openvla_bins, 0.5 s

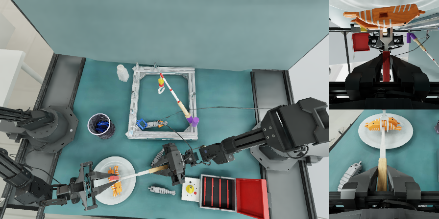R -37 237 718, -86 39 33, -26 -89 36, 15. L -183 248 649, 91 -10 40, -25 -90 34, 13. Camera 802, 1 -36 -93

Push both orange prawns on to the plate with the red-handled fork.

154 121 130 128 128 128 0 137 126 129 128 128 128 0
